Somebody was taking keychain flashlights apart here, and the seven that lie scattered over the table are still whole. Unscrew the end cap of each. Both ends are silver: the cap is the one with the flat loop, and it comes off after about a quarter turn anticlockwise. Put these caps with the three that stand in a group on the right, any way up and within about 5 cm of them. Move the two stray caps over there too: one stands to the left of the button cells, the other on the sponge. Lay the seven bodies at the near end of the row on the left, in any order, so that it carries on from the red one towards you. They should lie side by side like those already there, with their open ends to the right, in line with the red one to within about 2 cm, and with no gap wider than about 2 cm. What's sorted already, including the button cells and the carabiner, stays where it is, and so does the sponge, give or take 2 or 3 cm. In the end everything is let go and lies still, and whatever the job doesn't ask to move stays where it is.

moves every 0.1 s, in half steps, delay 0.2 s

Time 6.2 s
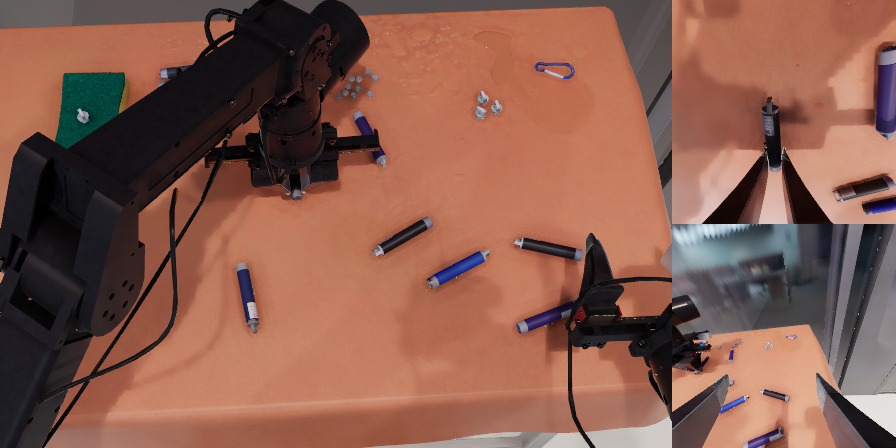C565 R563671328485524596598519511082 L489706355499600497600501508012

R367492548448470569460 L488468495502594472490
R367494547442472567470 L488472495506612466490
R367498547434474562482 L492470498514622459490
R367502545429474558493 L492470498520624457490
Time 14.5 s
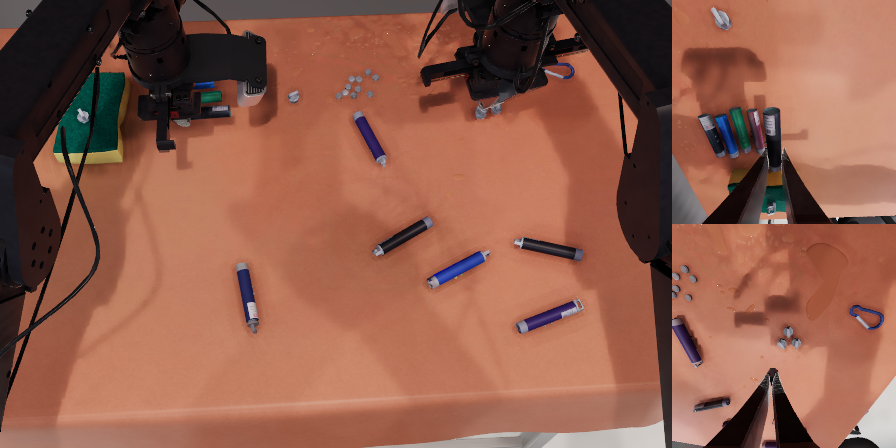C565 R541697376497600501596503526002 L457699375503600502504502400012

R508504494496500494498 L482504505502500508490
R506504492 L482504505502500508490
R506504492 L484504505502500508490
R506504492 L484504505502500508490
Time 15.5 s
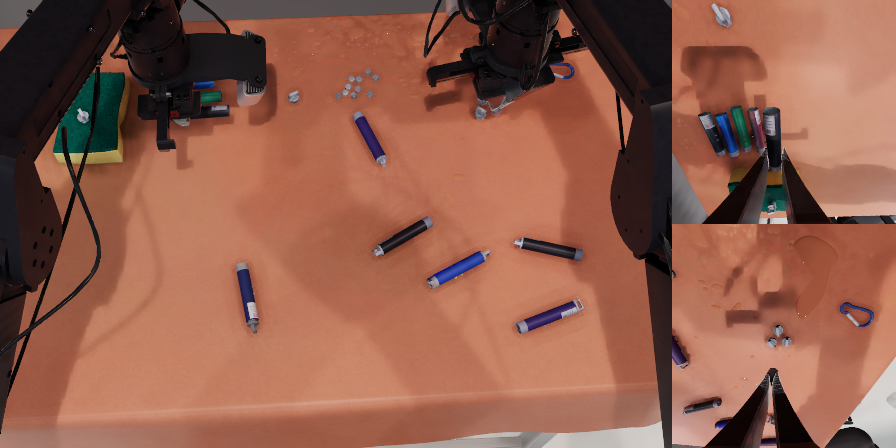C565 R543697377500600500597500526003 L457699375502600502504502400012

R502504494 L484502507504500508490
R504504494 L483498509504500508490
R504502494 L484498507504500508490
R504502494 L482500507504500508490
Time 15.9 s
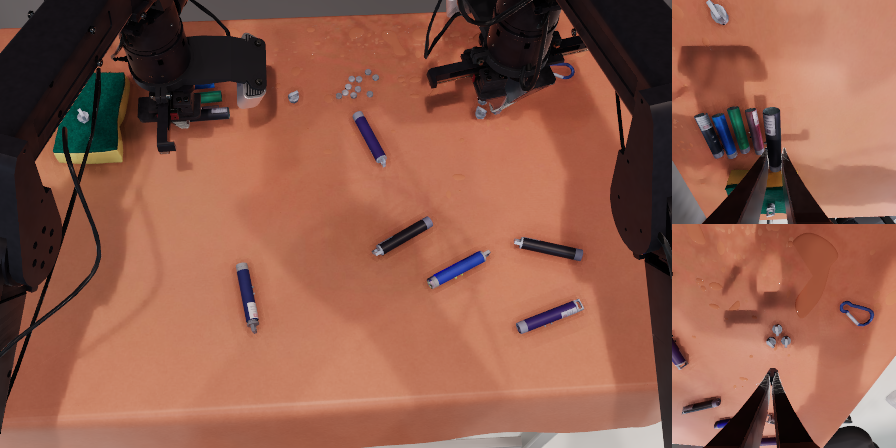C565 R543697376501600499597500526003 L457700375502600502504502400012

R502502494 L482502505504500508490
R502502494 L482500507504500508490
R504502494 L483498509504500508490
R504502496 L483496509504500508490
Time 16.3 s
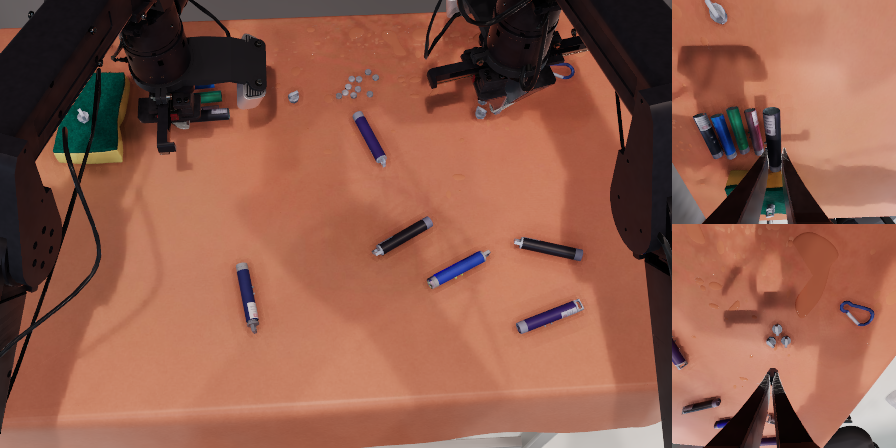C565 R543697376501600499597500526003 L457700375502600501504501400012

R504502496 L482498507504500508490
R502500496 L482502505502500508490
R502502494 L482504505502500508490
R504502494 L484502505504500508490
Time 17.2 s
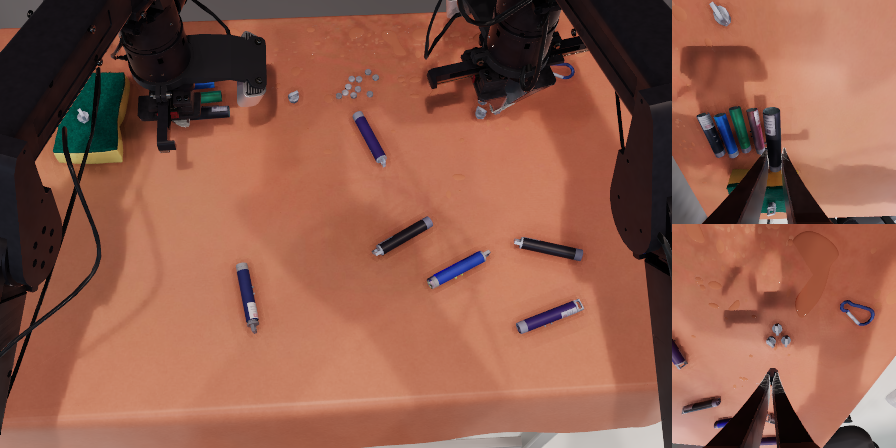C565 R543697376501600499597500526003 L457700375502600502504502400012

R504502496 L484498507504500508490
R504508494 L471506508502494508490
R504514494 L459510508500488508490
R506528492 L461526508500486508490
R508538492 L466542506500490508490
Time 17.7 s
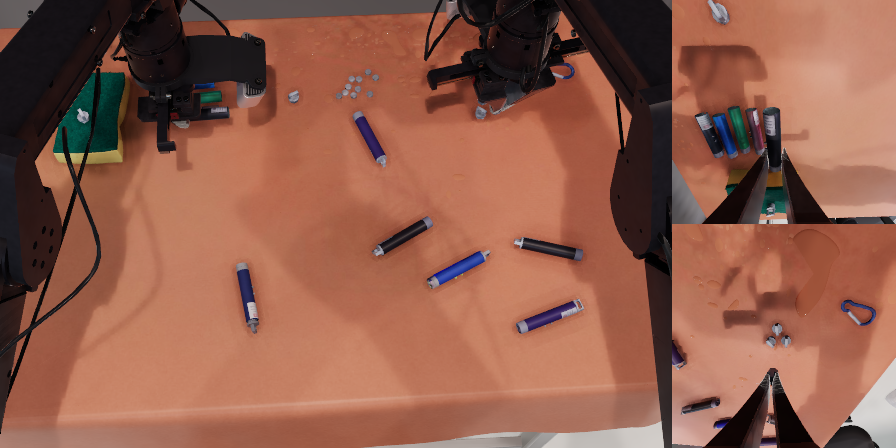C565 R544698376501600498597500526003 L457700375502600502506502400012

R508538492 L478544507502496508490
R508530496 L485540509504498506490
R506516500 L485528509504500506490
R506508500 L485520509504500508490
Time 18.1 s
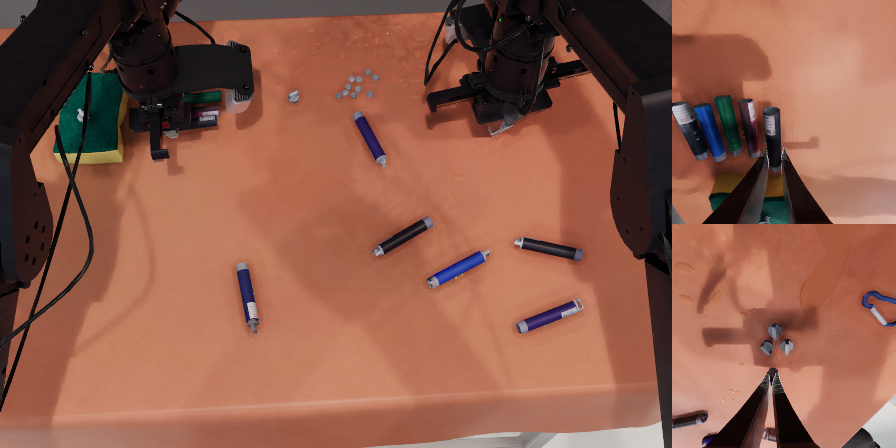C565 R544706374501600497597500526003 L453706375501600500511500401012

R506502500502502500514 L486512507504500508514
R506498498500502500507 L484510505502500508506
R504496498 L484506505502500508500
R502494498 L484504505502500508500
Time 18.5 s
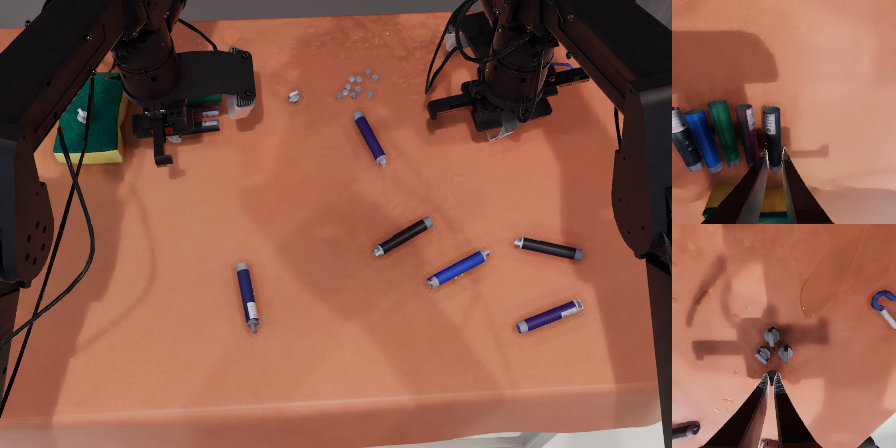C565 R545708374501600498597500526008 L453708375502600501511501401017

R502486498 L486494503502500508500
R502478498 L488484501502500508500
R500458498502500500500 L494466494502504508508
R500440498506500500500 L501452488502510508508
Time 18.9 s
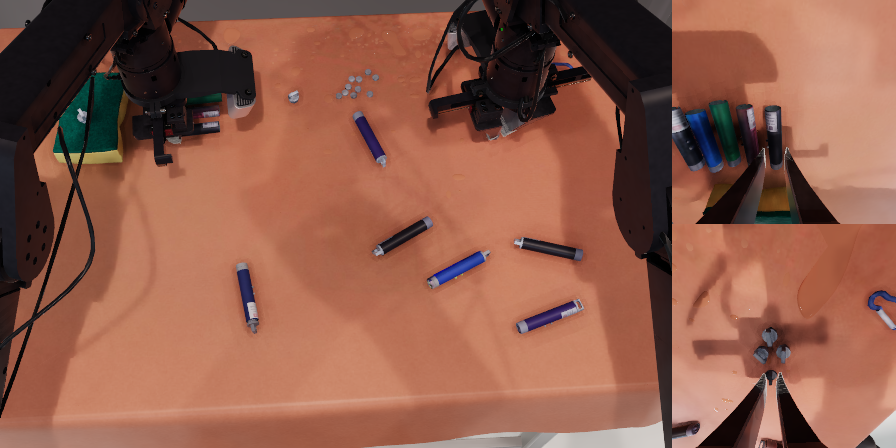C565 R545708374501600498597500526009 L454708376502600501511501401018

R499434488530500508500 L519448453504546508506
R499440476551498513500 L533452422504580508500
R496460492545498511500 L550466395504612508500
R493478514528500506500 L556478389506626506500
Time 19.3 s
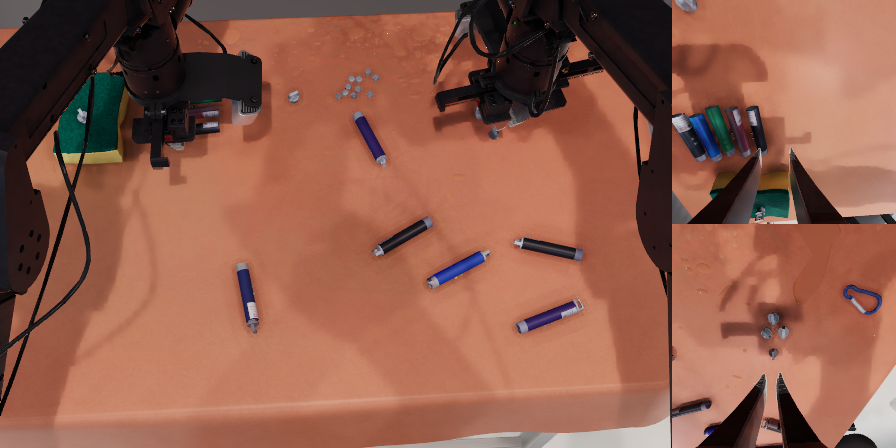C565 R545699371498600507597500526009 L457701368501600499495499400026

R497496510508500502500 L555490385506632506500
L554498389506632506500
L543508408506612504500
L534514428506594504500
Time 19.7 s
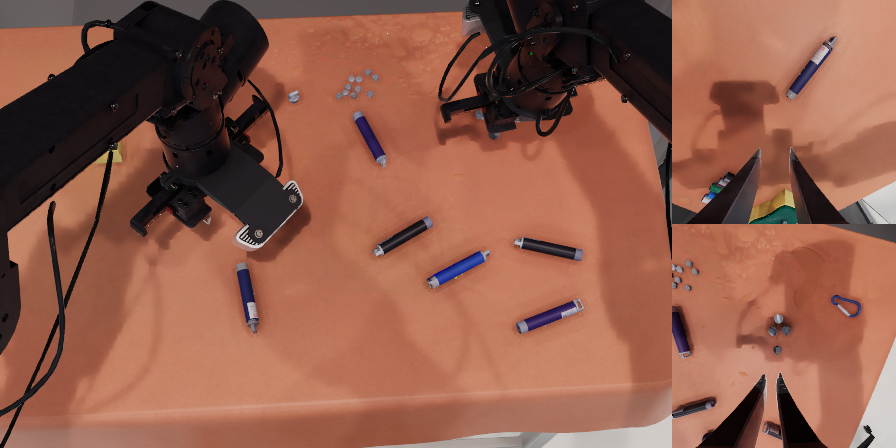C565 R545695371494597523596499526009 L470697345501600497428499431026

L516512463506560504500
L505508484506536504500
L494504502508516504500
L490502507506506506500
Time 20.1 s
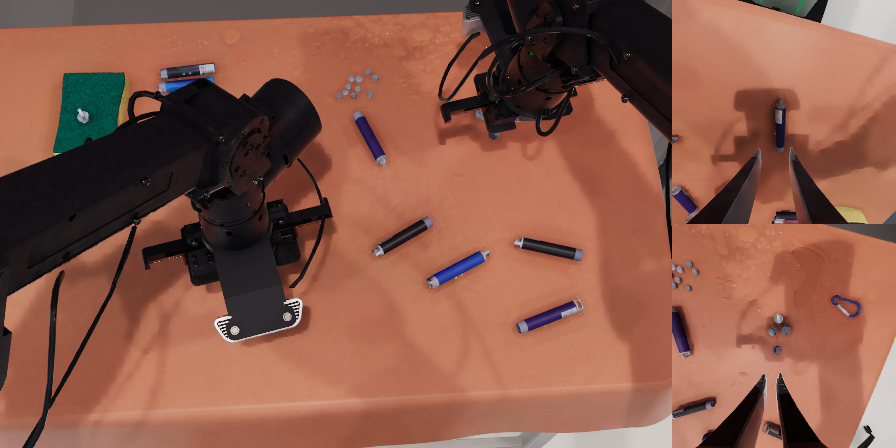C565 R545695371494597523596499526009 L478698331501600496403500476026

L489500509506502506500
L487500509506502506500
L488502507506502506500
L488502507506502506500
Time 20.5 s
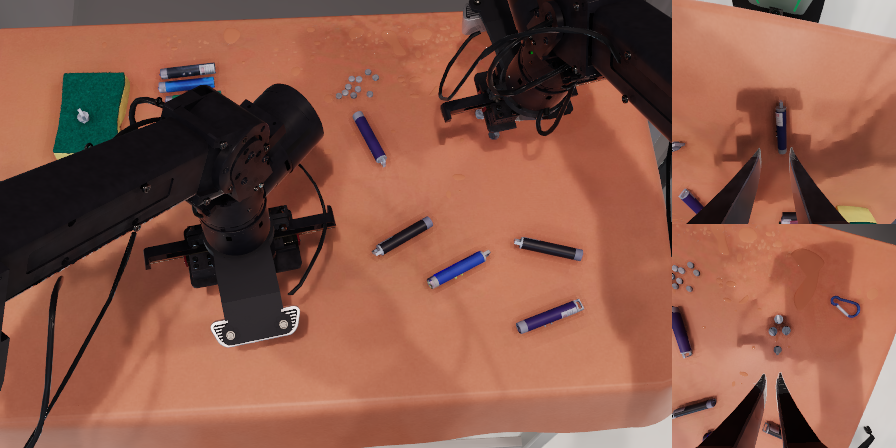C565 R545695371494597523596499526009 L479699330502600496402501480026

L487500509506502506500
L487500509506502506500
L487500509506502506500
L487500509506502506500
L487500509506500506500
L487500509506500506500
L492500508
L492500506
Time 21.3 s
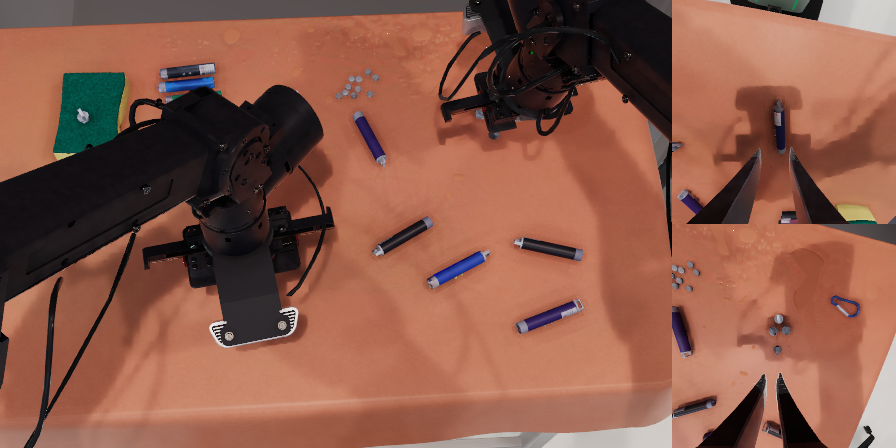C565 R545695371494597523596499526009 L478699330501600497402500480026

L492500506
L492500506
L492500506
L492500508
L494500506
L496500504
L496500504
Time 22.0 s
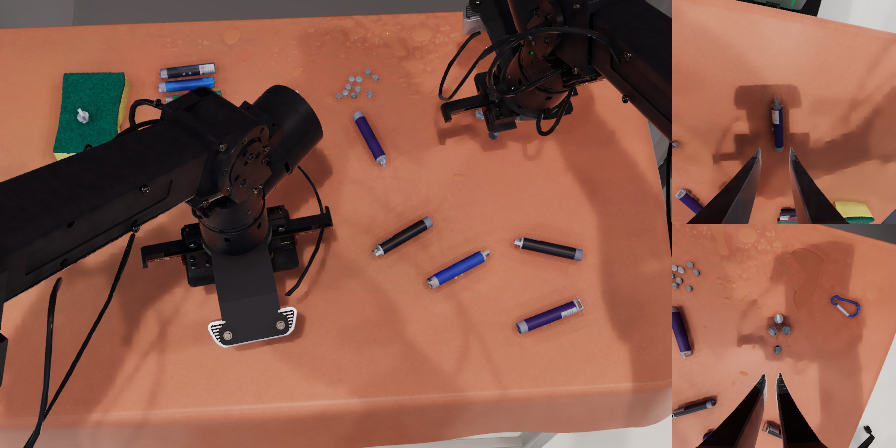C565 R545695371494597523596499526009 L478699331500600498402499480026

L496500504
L496500502
hold
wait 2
L495508512500498500500
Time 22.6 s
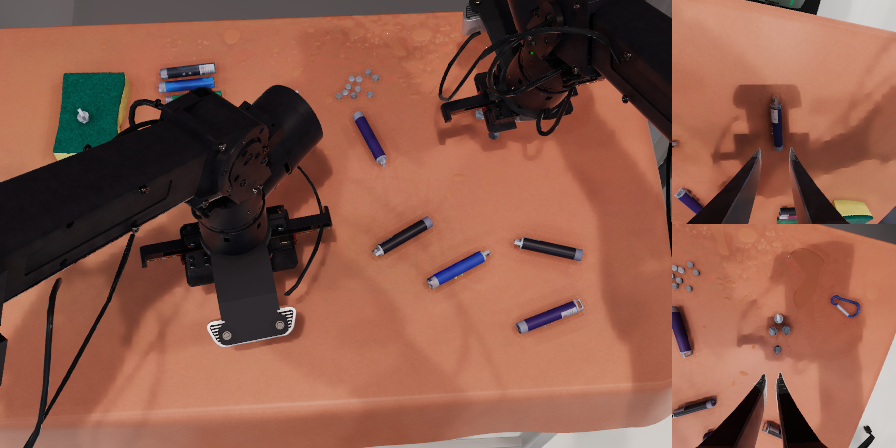C565 R545695371494597523596499526009 L477699331499600499402499480026

L493516522500494500500
L493534520
L497548512
R498500500502504502500 L500550504
R494498498502508504500 L500544502
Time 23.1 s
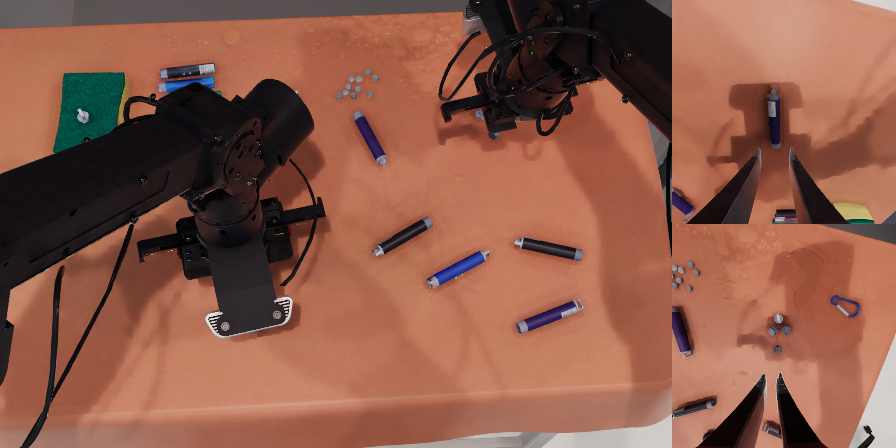C565 R545695371494597523596499526009 L476702334499600499403499477026

R480490493499526518500 L500532502
R467484486498540532500 L500522502
R445476477493564550500 L500514500498498502474
R431470472488580561500 L500510498498498502474
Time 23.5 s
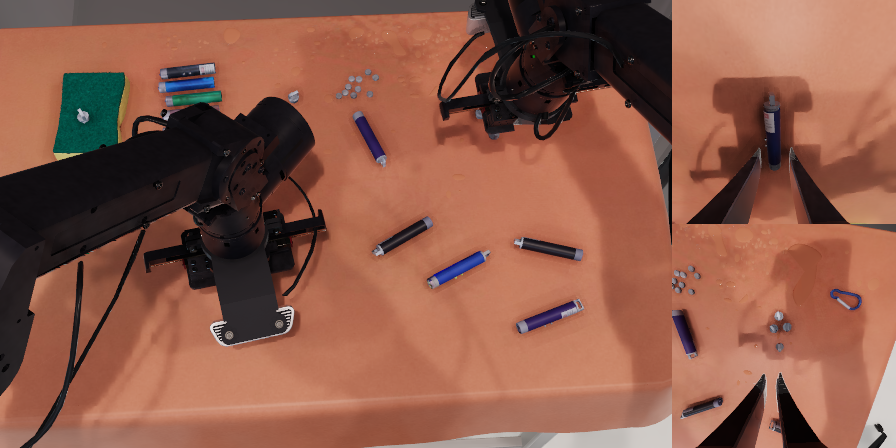C565 R543694370491597523598505517009 L476708334499600499403499478026

R422466467478588571510 L498508498498500502486
R420464467472590575510 L496506498498500502489
R420464467462590576507 L498496496498500502489
R420462467456586576500 L498486496498500502489
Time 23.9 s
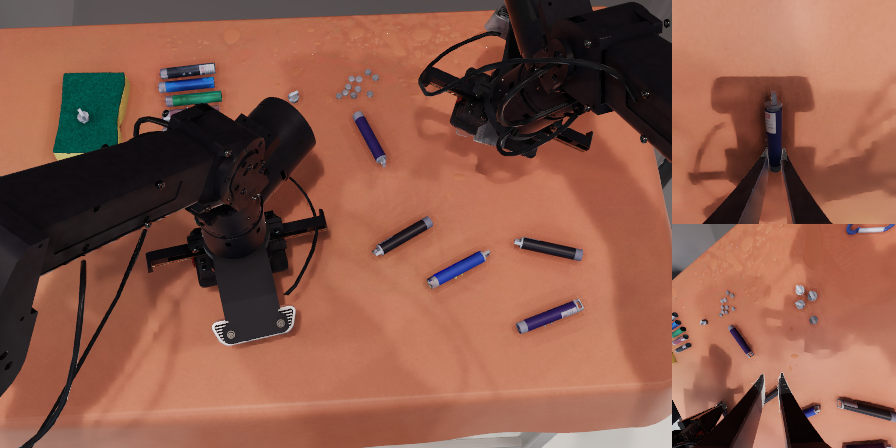C565 R531689362468592524587539470015 L476709335500600500403500477011

R420460467448582575500 L500464504496490498490
R422460467442576575500 L501446510496482492490
R427462472442566569500 L508446531487450475490
R433464476442558565500 L511456545478424463490
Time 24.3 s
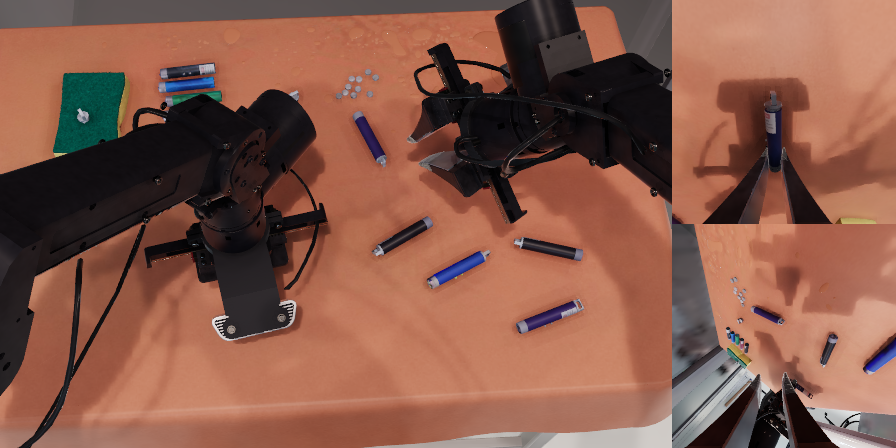C565 R517683354442578524536551422019 L477705336500600499403500475011

R441470483449546553500 L515466555464408458490
R445476487455536546500 L519470555456406457490
R448488495466524532500 L521472547450412459490
R450498501475518525500 L522472543450420463490
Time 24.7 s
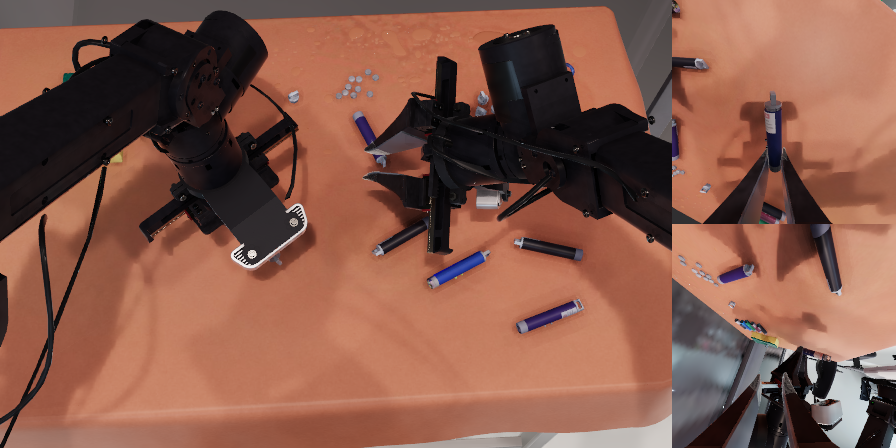C565 R505679349425562523491526404019 L477696346523597493426513434011

R459508508487510515500 L518480527457444474490
R469514508494506508500 L515486517467462482490
R483512509 L512492503481482489490
R492506508 L508496496490492493490
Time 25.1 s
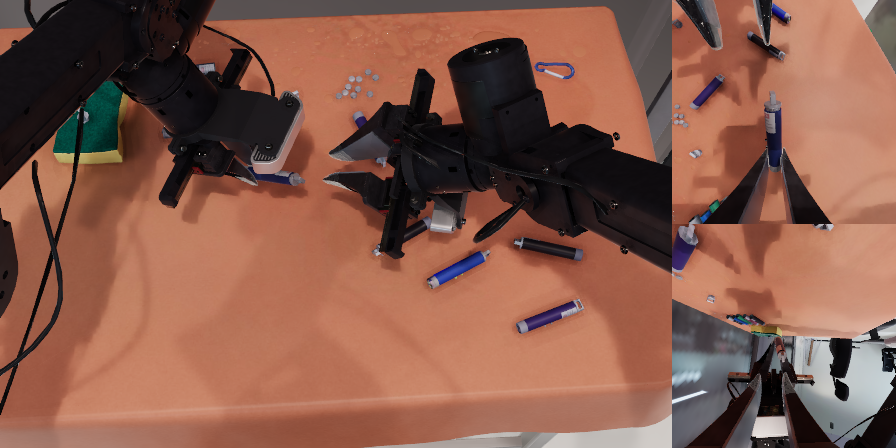C565 R497678348420555523480511403019 L479692355545588486464503407011

R496502508 L506498494494496496490
R496500508 L506500496496498496490
R496500508 L508498496496500496490
R498500508 L508498498
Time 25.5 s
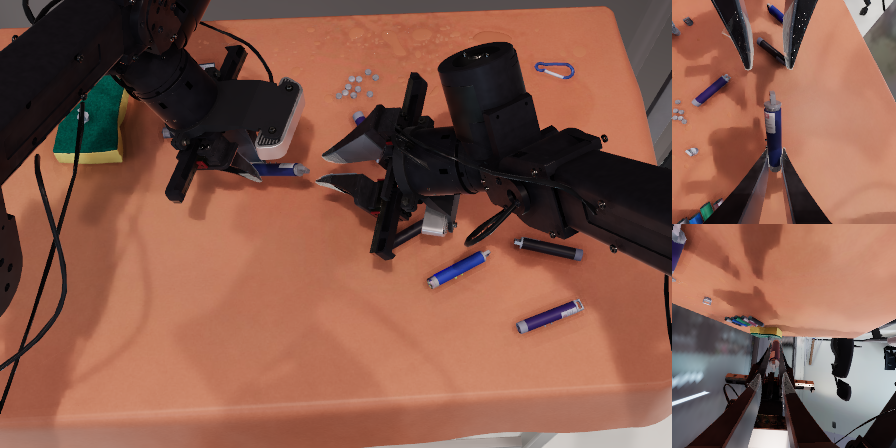C565 R496679348420555523479510403019 L480692355548586484470499405011

R498502506 L506498498
R498502506 L506500496496498496490
R498502506 L506500496496500496490
R498502506 L506500496
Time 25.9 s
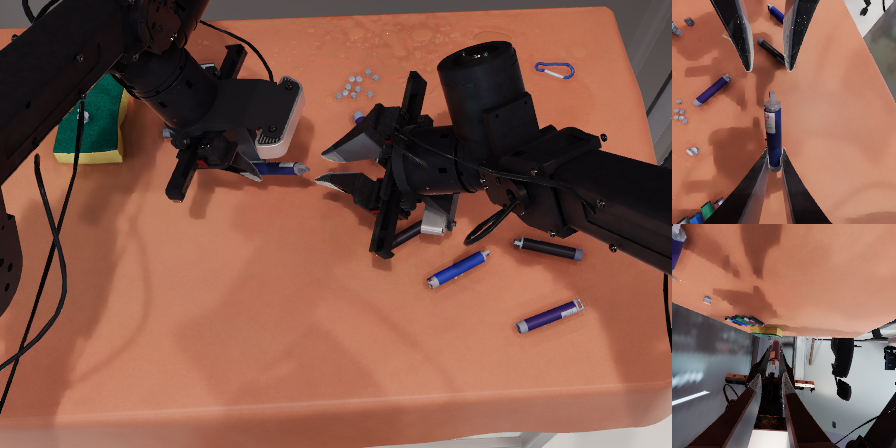C565 R496679348420555523479510403019 L480692355548586484470499405011

R498502506 L508498498
R498500504 L508498498
L506500496
L506500496
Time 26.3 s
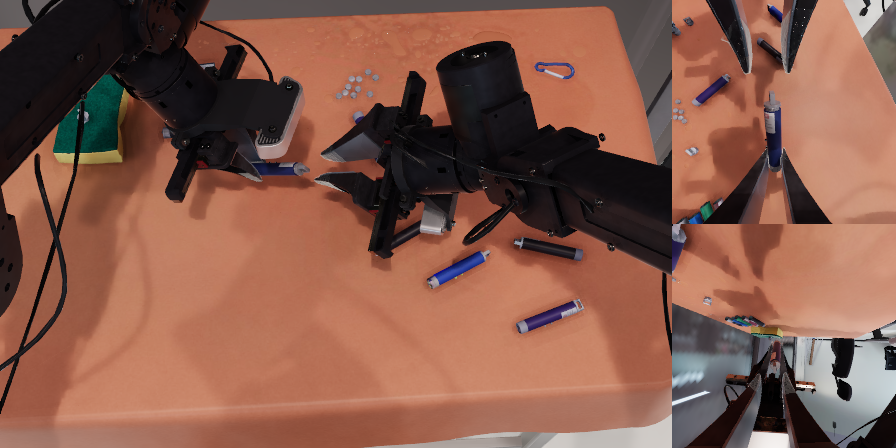C565 R495679349420555523479510403019 L480692355548586484470499405011

L506500496
R496500502508496500500 L506500496496500496490
R492502500514492499500 L508500496
R486506501518488499500 L508500496
R480512501520488497500 L508500496
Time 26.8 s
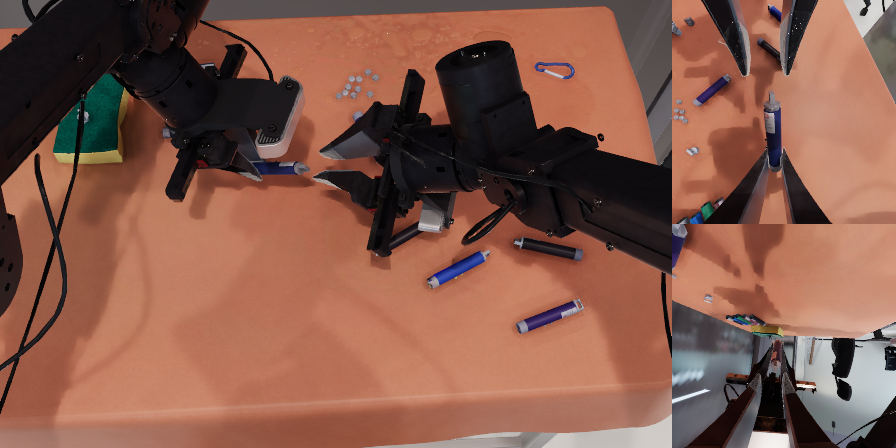C565 R495679349419554524479512403019 L480692355548586484470499405011

R480514503514492499500 L506500496
R480512503508496498500 L506500496496500496490
R490508505 L506500498
R494504504 L506500498
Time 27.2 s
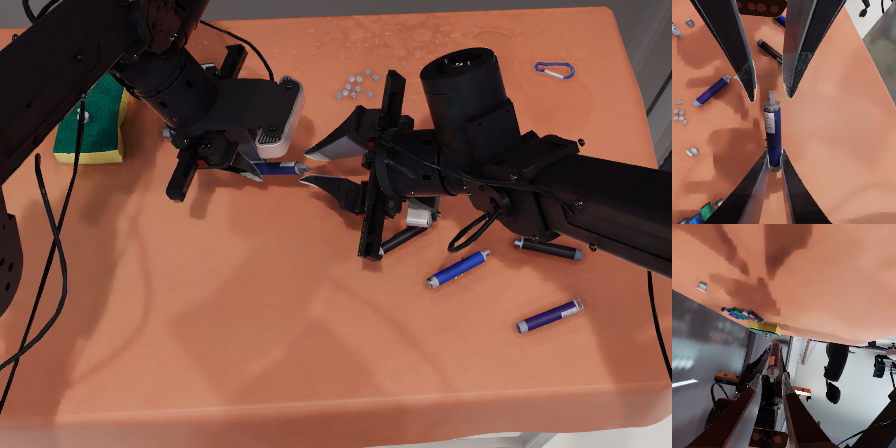C565 R491681349418553524485521403019 L480692355548586484470499405011

R498500504502500500480 L504500498
R498502502500500500480 L504498496
R500500500500500500490 L506498496
R500500500500500500490 L506498496
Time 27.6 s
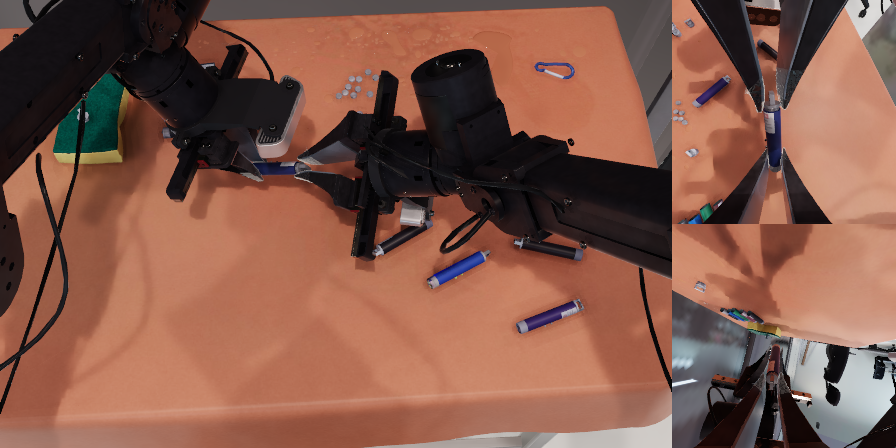C565 R490682350419553524485521403011 L480692355548586484470499405011

R500500498516490495490 L506498496
R500500498531480490490 L506500496
R502500496565460480490 L506500496
R502500496590444473490 L506498496
R504500496606434468490 L506500496
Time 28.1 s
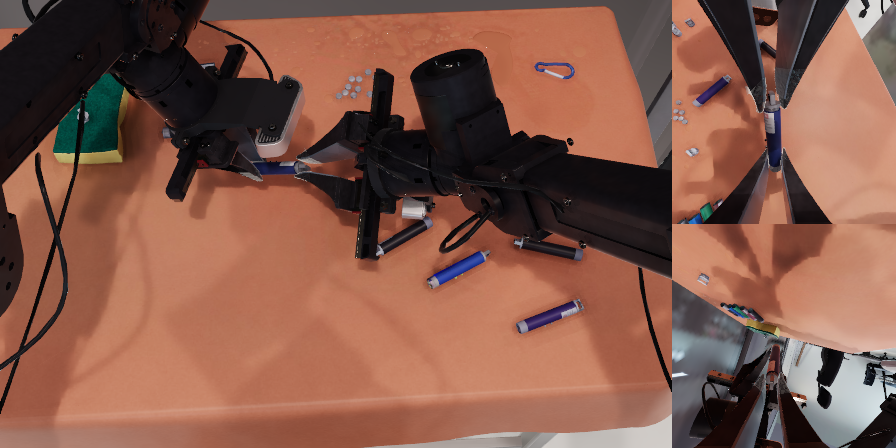C565 R490682350419553524494533406011 L480692355548586484470499405011

R504500494612430466490 L506500496
R504500494614428464490 L506500496
R504500496616428465490 L506500496
R506500496614428464490 L506500496
